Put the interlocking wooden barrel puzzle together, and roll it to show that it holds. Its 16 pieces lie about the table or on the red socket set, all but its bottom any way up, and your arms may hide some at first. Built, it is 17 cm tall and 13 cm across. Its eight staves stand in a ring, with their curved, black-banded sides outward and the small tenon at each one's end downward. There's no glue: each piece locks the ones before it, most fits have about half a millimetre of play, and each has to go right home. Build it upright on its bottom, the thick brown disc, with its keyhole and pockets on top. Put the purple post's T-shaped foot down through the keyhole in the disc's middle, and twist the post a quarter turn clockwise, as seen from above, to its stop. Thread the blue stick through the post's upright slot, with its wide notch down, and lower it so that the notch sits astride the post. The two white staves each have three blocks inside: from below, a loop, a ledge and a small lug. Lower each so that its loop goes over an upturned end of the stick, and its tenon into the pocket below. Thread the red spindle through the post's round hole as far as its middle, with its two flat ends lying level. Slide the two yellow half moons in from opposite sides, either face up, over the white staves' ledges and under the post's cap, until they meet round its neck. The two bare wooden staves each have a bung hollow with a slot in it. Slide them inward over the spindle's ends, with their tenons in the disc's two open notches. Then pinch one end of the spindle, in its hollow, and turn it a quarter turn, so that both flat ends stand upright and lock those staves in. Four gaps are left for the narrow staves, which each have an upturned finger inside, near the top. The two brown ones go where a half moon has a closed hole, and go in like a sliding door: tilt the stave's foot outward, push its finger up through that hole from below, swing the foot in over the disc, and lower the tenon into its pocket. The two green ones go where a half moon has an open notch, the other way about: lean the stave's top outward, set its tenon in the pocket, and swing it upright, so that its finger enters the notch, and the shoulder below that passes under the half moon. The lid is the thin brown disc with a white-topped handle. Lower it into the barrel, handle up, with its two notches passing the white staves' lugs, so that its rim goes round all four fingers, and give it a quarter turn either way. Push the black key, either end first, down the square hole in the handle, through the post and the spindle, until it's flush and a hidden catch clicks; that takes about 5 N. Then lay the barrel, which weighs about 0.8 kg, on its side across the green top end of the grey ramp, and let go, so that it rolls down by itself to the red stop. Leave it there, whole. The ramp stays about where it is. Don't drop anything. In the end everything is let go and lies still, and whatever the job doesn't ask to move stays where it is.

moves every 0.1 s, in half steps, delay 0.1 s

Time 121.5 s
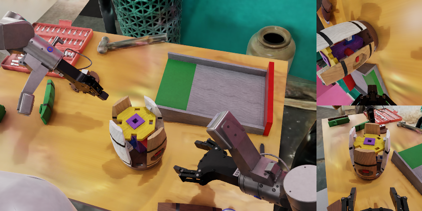C552 R502652335431547555563500578068e536617218 L455655380571568481442571540000e370572335

L517516476441426493500
L523526472439434493500
L524534470439440495500
L519532475454458498500
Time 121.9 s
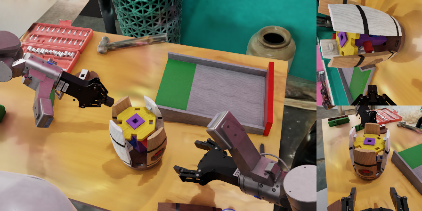C552 R502652335431547555563500578068e536617218 L459658377581559494442578476000e361578330

L514524479469476499500
L505512493486488501500
L501504496
hold
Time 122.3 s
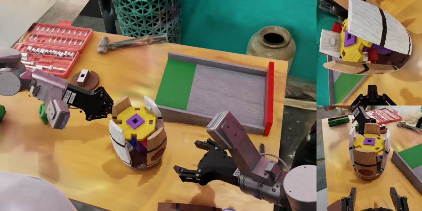C552 R502652335431547555563500578068e536617218 L462662374582557496448571453000e360581328

hold
L497500503
L497500503
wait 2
L502500498
L507500492
L508500490
